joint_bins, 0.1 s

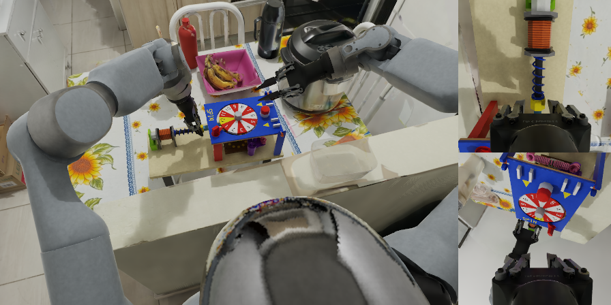R joints -116 -35 67 84 -100 -21 61, 530 -172 410, 14 88 -46, -95 0 -30, 29. L joints 132 85 -62 -59 99 -17 -59, 593 -4 221, -3 -24 -97, 100 -5 -2, 41. Camera 4 48 1019, 51 -13 -85, -25 -97 0

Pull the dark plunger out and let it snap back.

128 128 128 128 128 128 128 73 130 125 121 129 136 124 127 0
